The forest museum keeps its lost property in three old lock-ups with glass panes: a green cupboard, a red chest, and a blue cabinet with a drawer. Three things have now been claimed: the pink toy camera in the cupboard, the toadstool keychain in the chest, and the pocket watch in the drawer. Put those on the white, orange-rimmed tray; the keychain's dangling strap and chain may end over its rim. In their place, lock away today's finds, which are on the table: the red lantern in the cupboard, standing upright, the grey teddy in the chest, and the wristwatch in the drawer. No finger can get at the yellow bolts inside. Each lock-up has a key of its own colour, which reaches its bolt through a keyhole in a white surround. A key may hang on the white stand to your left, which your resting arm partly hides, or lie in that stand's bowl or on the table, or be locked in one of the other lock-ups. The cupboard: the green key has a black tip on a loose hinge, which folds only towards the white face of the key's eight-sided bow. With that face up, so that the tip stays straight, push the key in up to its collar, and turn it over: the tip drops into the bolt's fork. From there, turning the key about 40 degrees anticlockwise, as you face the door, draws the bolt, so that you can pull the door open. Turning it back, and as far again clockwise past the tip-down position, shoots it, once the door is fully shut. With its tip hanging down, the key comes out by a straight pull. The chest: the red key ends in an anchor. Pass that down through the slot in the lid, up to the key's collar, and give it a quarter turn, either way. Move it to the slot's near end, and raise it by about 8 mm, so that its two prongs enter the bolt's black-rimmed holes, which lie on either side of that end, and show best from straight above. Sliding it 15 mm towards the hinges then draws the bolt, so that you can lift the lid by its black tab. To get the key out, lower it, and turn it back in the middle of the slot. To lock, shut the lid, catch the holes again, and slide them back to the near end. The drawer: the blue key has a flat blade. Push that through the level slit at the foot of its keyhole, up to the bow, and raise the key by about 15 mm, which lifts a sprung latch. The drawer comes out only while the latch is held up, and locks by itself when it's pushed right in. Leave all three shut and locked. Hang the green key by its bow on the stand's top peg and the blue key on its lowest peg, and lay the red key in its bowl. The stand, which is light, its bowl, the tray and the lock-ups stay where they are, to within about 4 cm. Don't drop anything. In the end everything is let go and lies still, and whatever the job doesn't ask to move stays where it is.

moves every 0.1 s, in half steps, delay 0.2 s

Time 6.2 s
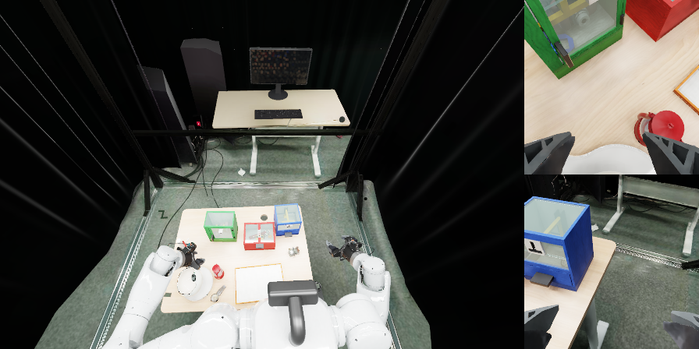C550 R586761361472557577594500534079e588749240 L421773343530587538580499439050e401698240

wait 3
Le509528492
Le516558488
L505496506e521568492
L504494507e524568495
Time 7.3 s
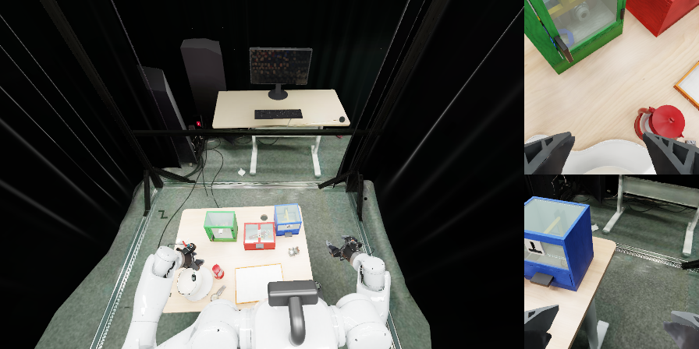C550 R586761361472557577594500534079e588749240 L420774342529588537580499439050e408717239

L504494507e530552511
L504494507
L503496505
hold
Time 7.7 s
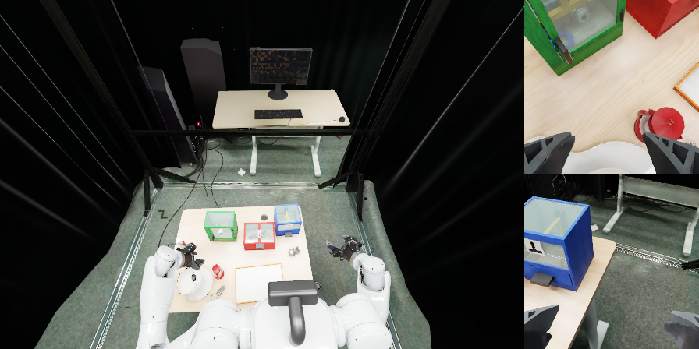C550 R586761361472557577594500534079e588749240 L420773342530588538580499440050e413726240

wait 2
L500488527494504505500
L501478554490506507500
L500470565491508508500
L500474565490508507500e450430586
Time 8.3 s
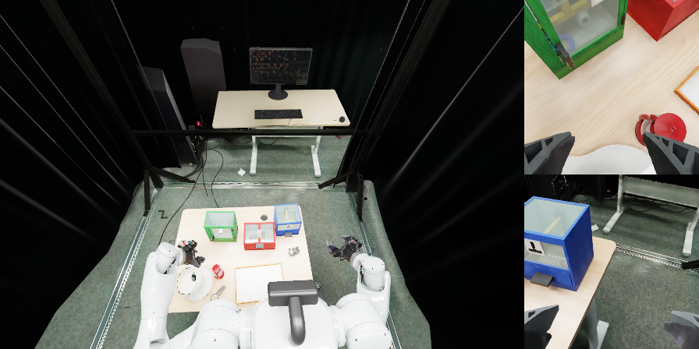C550 R586761361472557577594500534079e588749240 L421772346529589535579499439050e410724245

L499472566487508509500e454418593
L490476555488508511500
L487476552487508511500
L484474554483508514500
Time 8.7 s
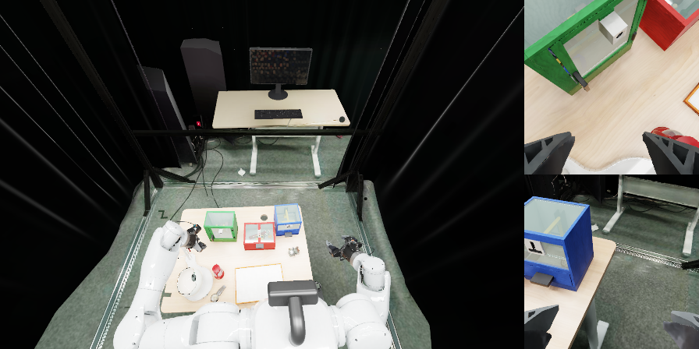C550 R586761361472557577594500534079e588749240 L421766360526593525575497434050e402711266

L477476543482508520500
L474482526482508520500e505454570
L463492504481506522500e495432546
L448498487479506529500
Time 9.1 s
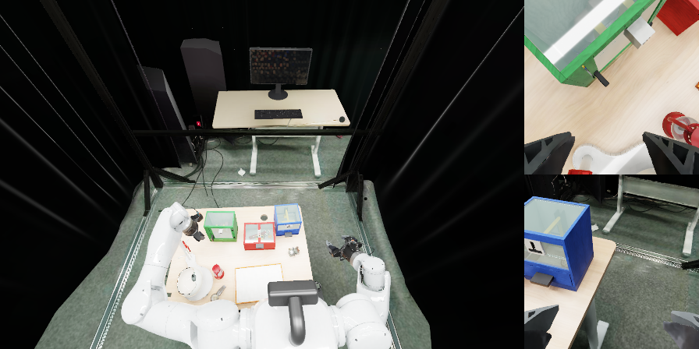C550 R586761361472557577594500534079e588749240 L417763367516598510571496430050e402705281

L449500483480506527500
L459498484483504522500
L468500487487504517500
L483500493493502508500
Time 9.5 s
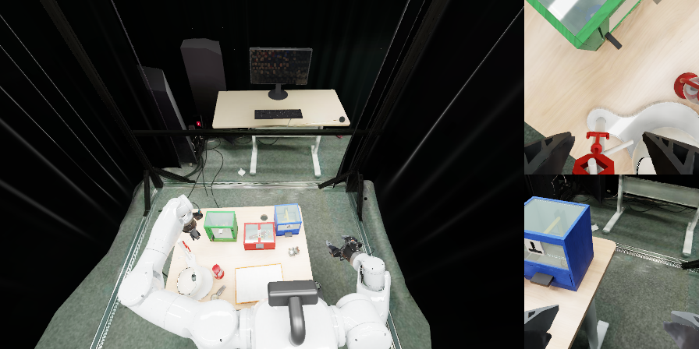C550 R586761361472557577594500534079e588749240 L409763365499600497569498427050e402694288

L485500496494502507500
L483500493493502508500
L485500494493502508500
L489500495494502507500
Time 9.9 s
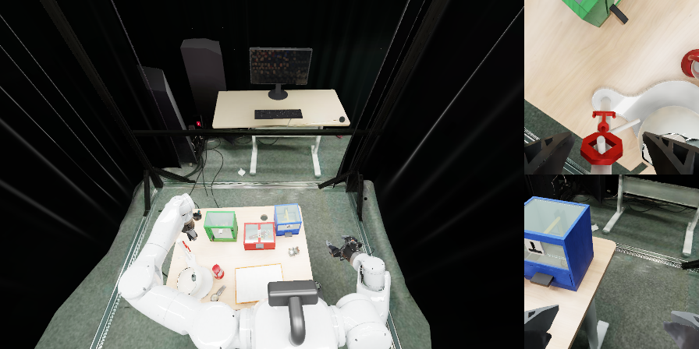C550 R586761361472557577594500534079e588749240 L404763363491599491567499426050e403689291

L489500495494502507500
L489500495496502507500
L489500495496502505500
L491500495494500505500
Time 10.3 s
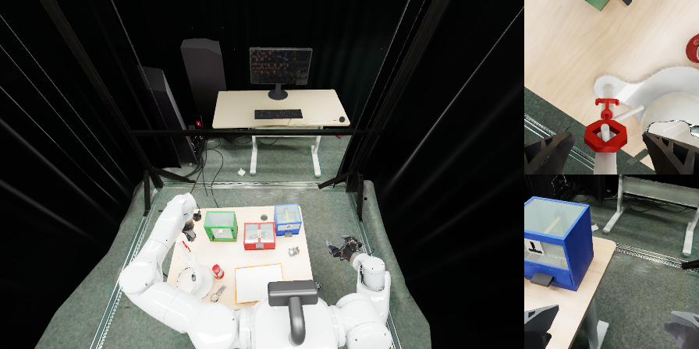C550 R586761361472557577594500534079e588749240 L402763362485598487566500425050e403686293

L496500499e504484507
hold
hold
hold
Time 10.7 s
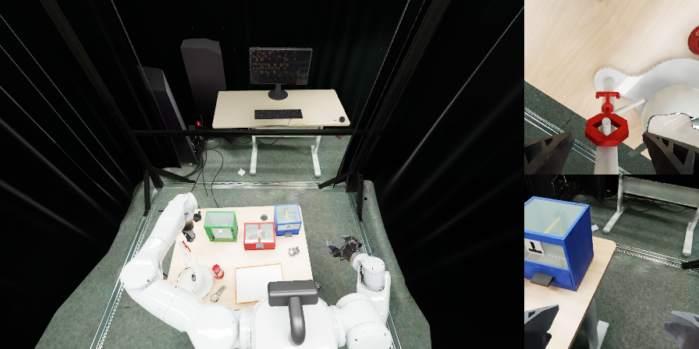C550 R586761361472557577594500534079e588749240 L401763361483597484566499425050e404684294

hold
L490516493512502489500
L480530484522502475500
L474536476522500475500
L482530482518500480500
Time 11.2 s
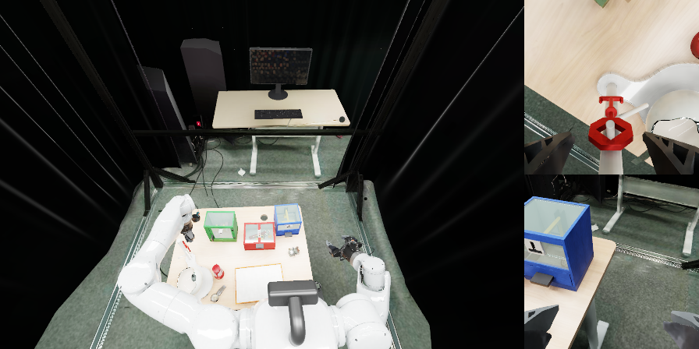C550 R586761361472557577594500534079e588749240 L400765361489599491565500424050e402685291

L491520487510500486500
L496518493504500495500
L499520498
L499520498
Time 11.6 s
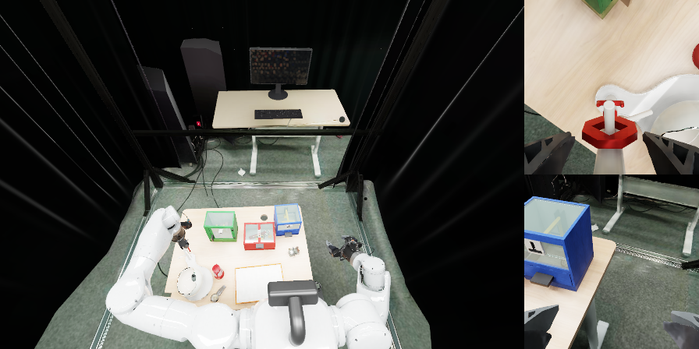C550 R586761361472557577594500534079e588749240 L397771358502600502565500424050e399688280

L498512499
L500510500
L501510498
L501512498
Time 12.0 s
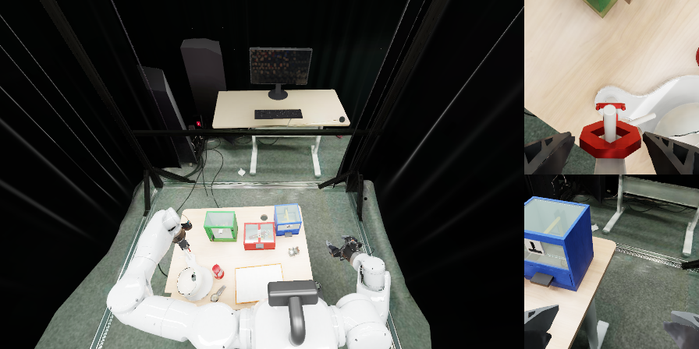C550 R586761361472557577594500534079e588749240 L396774358502600502566500424050e399689280

L502512499
L502512499
L501510498
L501506498501500498460
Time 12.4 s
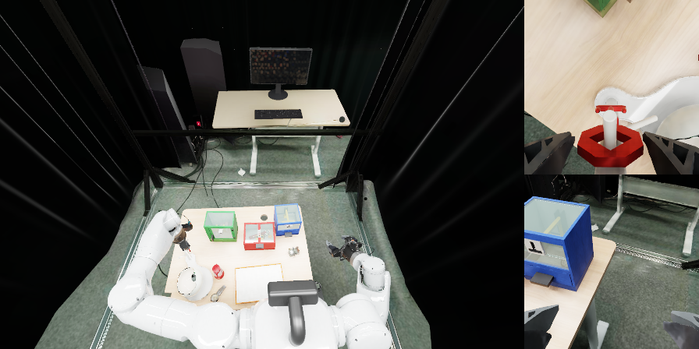C550 R586761361472557577594500534079e588749240 L397776358502600502566500424050e399689280

L500504500501500498460
L498502499500500500460
L499502498499500502460
L499502498499502502460
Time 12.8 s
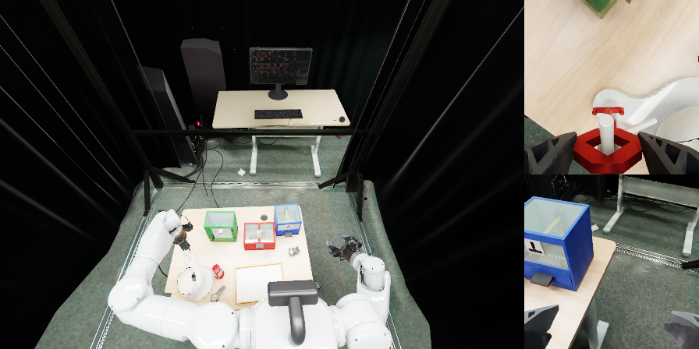C550 R586761361472557577594500534079e588749240 L397777358503600502566500424042e399689281

hold
hold
hold
hold
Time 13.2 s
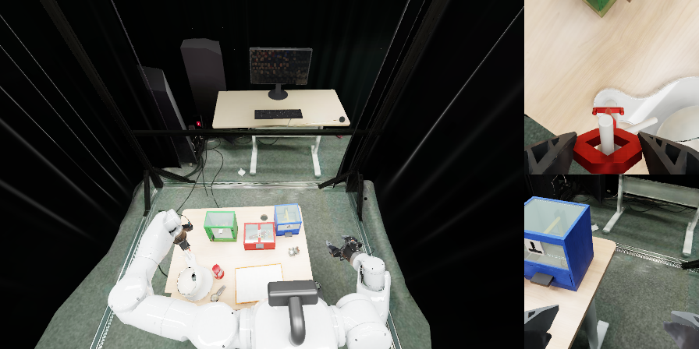C550 R586761361472557577594500534079e588749240 L397777358502600502565500424042e399689281

L504492501
L507484504
L518476516
L530472527
L541464537
L544460542
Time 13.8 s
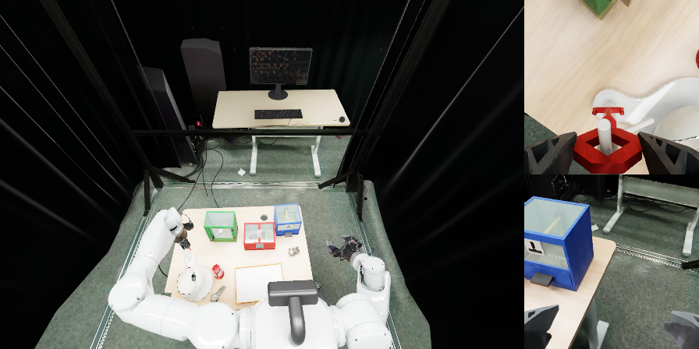C550 R586761361472557577594500534079e588749240 L399774359501600501565500424042e399689282

L560468532503508497490
L568478518503516497490
L562488508501516498490
L565492504501518498490
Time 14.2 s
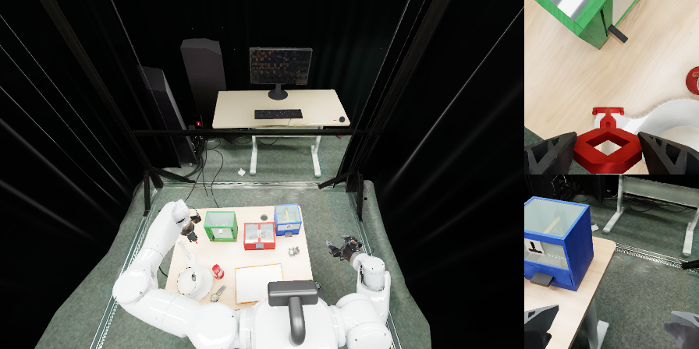C550 R586761361472557577594500534079e588749240 L409768365502600502562500422042e401688287

L571494498502522499490
L576496495502524499490
L548496499501514498490
L548496501501514498490
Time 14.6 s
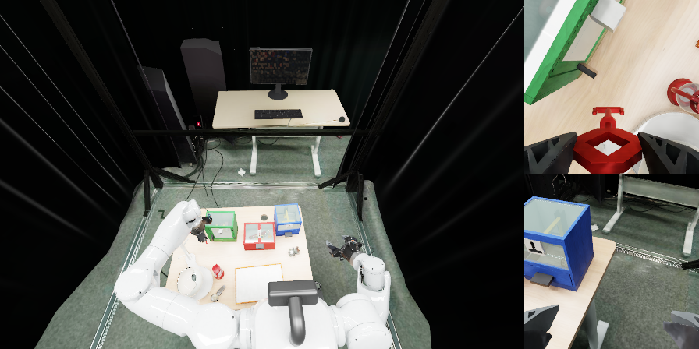C550 R586761361472557577594500534079e588749240 L422767365503600502551500414042e401688288

L563498499501518498490
L579498500502524499490
L548498499502514499490
L547498503501512498490
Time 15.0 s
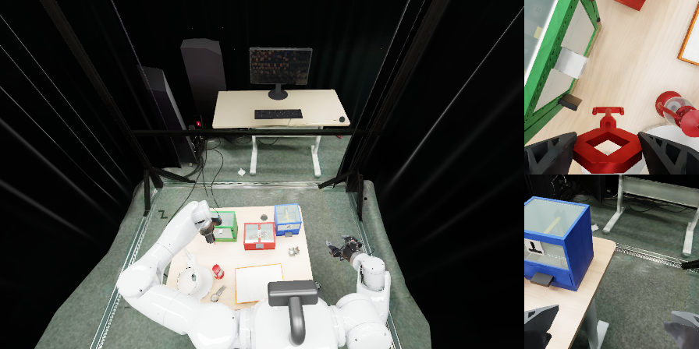C550 R586761361472557577594500534079e588749240 L435767364504600502538500407042e403688292

L562500508501516498490
L579500508501520498490
L574502511500516500490
L573502515500516500490
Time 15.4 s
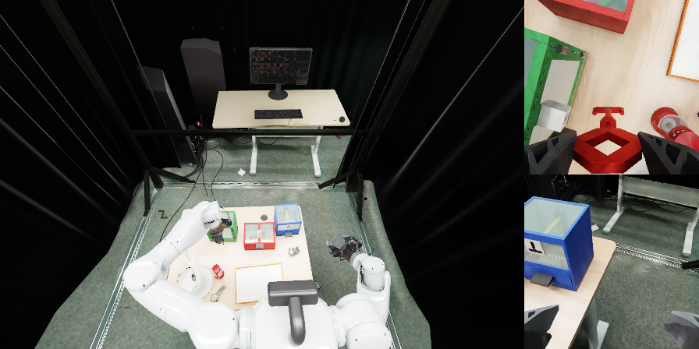C550 R586761361472557577594500534079e588749240 L447768365505600501527500404042e406688297

L572504517500516500490
L568504524502512501490
L567506528502510501490
L569506528499508502490e545494553
